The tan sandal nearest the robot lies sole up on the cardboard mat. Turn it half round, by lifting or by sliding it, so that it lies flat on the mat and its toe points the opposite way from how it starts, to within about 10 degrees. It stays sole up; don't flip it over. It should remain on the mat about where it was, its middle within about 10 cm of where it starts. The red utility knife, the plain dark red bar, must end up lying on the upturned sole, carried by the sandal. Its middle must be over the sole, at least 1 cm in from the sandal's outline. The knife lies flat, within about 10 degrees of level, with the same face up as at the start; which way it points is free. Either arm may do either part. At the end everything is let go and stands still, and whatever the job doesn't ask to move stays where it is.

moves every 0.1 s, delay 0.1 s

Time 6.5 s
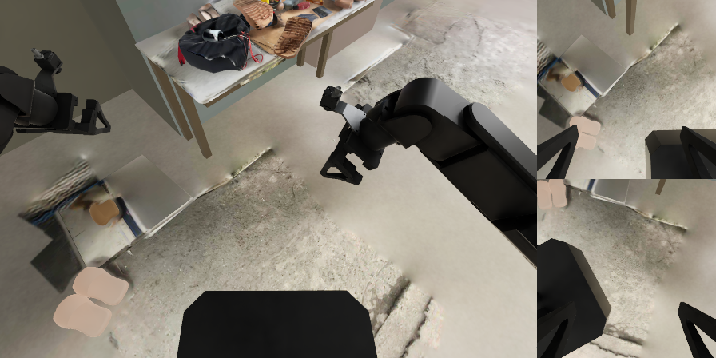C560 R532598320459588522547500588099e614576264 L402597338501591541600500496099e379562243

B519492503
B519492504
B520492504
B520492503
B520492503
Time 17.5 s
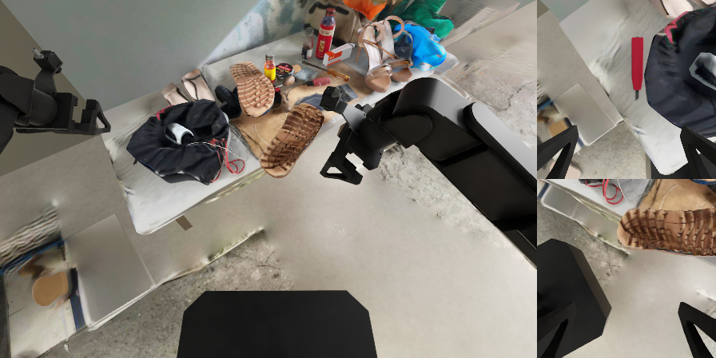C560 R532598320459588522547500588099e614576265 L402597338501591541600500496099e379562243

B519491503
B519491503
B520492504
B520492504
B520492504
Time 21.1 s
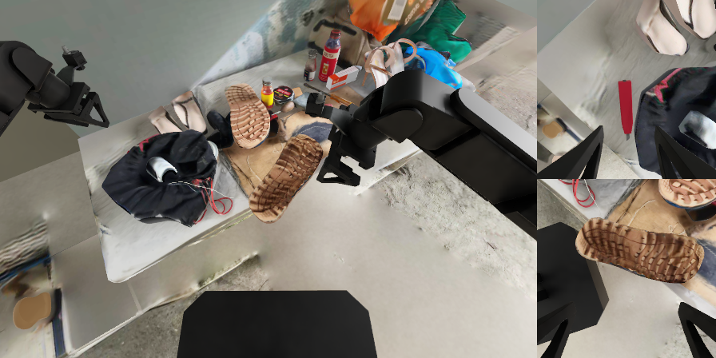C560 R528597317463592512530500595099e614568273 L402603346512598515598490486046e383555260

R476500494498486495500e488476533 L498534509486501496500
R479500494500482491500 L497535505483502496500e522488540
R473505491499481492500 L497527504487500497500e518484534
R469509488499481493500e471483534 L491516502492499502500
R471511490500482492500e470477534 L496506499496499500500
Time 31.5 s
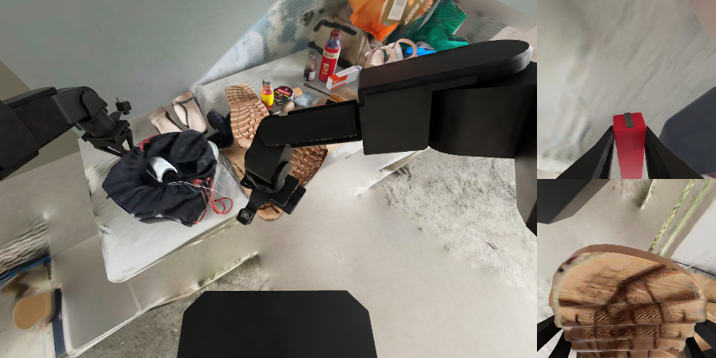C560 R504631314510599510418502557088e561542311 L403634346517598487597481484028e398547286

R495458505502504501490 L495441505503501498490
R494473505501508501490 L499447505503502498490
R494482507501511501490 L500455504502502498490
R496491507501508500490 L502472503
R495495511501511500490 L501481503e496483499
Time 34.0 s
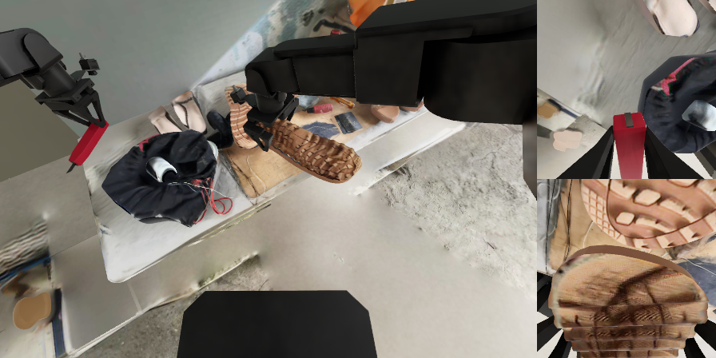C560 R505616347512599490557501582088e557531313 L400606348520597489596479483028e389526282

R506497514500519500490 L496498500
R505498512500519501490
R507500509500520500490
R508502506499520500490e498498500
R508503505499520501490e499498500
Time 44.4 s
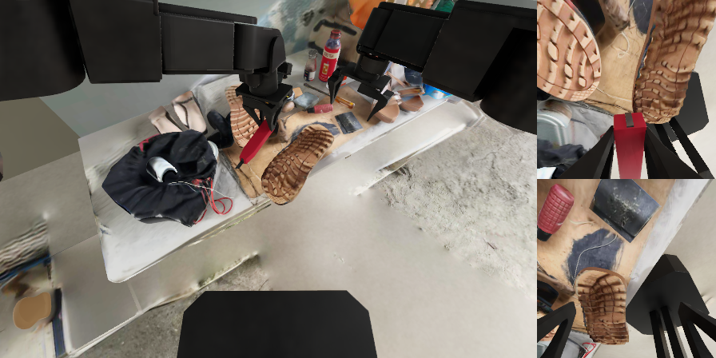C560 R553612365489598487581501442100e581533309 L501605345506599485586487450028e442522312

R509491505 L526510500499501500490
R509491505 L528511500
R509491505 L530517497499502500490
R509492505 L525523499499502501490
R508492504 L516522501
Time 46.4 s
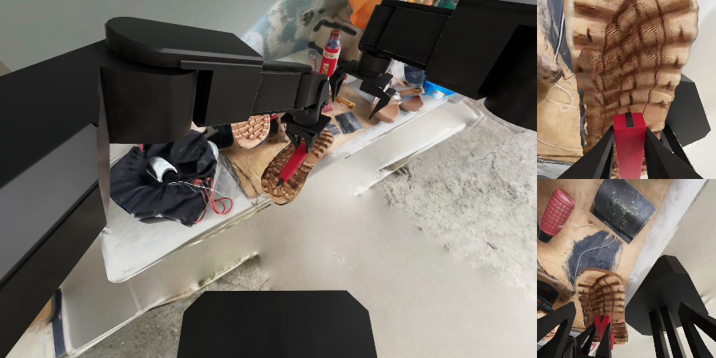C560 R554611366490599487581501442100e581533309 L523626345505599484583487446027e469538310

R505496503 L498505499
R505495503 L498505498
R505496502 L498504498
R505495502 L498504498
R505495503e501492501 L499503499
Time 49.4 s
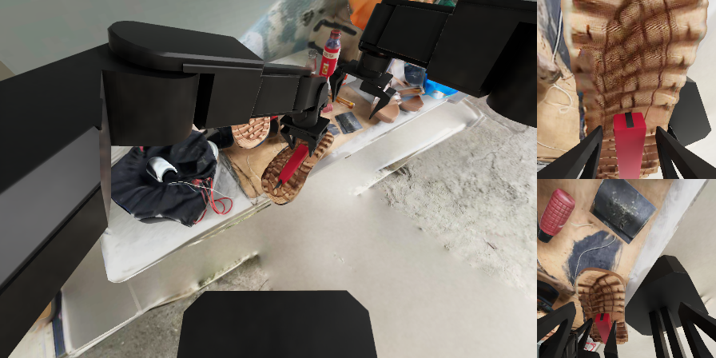C560 R554611366490599487581501442100e581531309 L523627345504599484583487446051e469538310

R505496502
R505496503
R505496502 L500496500
R505496502 L500492500
R505496502 L499481500
R505496503 L499471499
R505496502 L492457495
R505496502 L486450490
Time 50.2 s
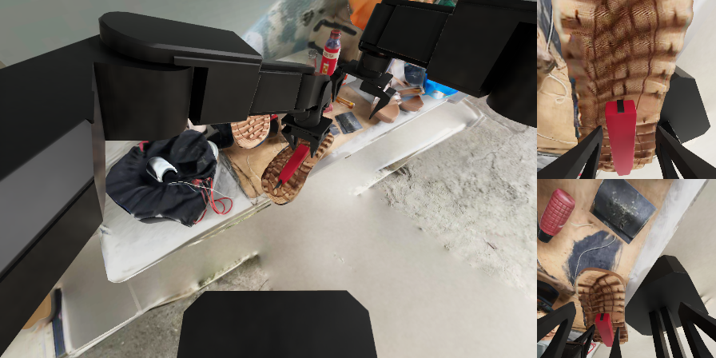C560 R554611366490599487581501442100e581531309 L522623342503598483583488446051e466535311

R505496502 L482453478
R505496503 L483458469500503498500
R505496502 L488469472500503498500
R504496502 L493476482501503498500
R504496502 L499485492
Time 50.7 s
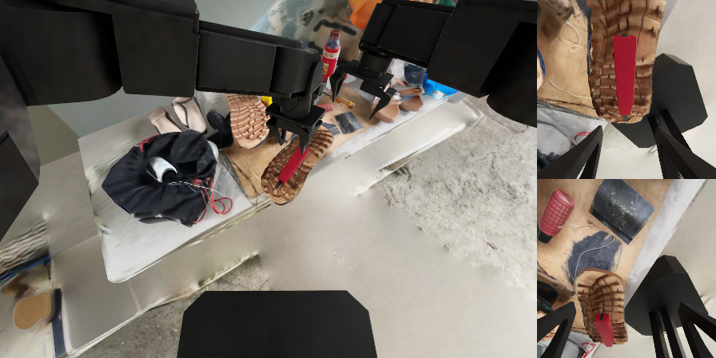C560 R554610366490599487581501442100e581531309 L514607332503599483583489446051e451524313

R503496502 L499489499
R503496502 L500491504
R503496502 L499491505
R503496502 L499491505
R502497502 L499491505
L499491505
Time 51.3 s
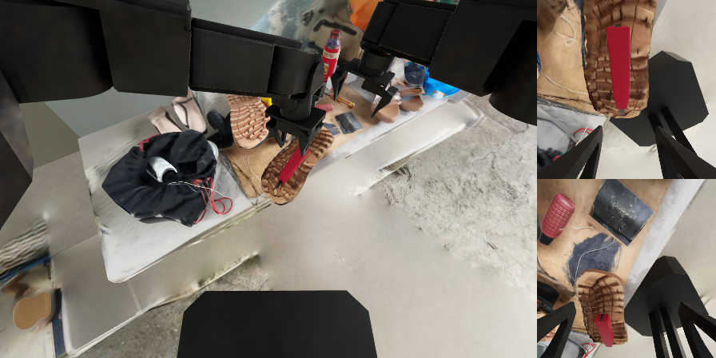C560 R555610366490599488581501441100e582531309 L514606330503599483582488445051e449523313

L499491505
L499492504
L499496502
hold
hold
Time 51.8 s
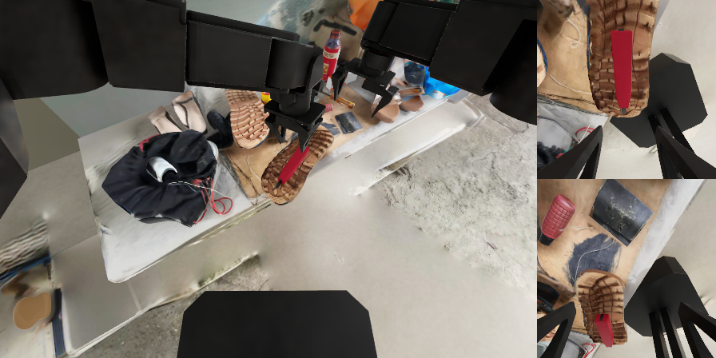C560 R555610366490599488581501441100e582531309 L513604331504599484583488445051e448522313

hold
hold
hold
hold
hold
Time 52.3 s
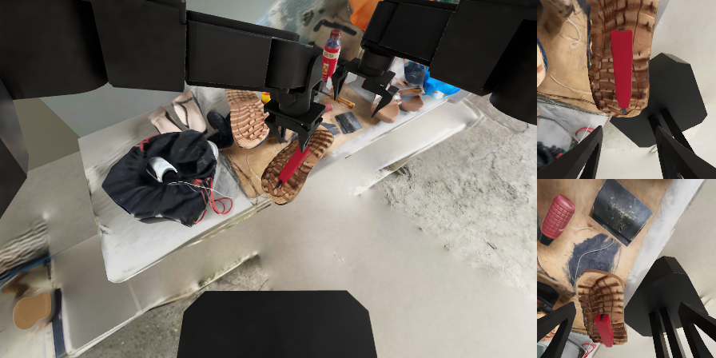C560 R555610366490599488581501441100e582531309 L513604331504599484583488445051e448522313

hold
hold
hold
hold
hold
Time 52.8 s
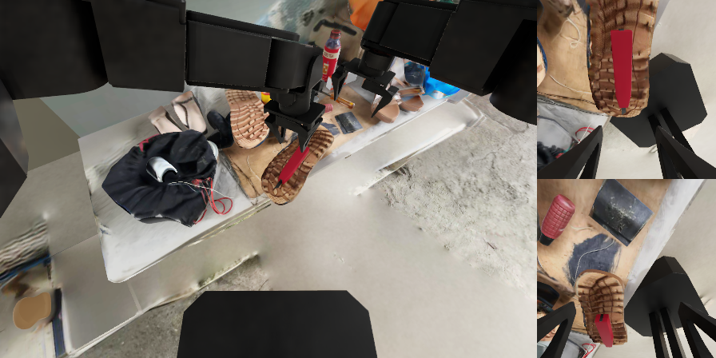C560 R555610366490599488581501441100e582531309 L513604331504599484583488445051e448522313

done
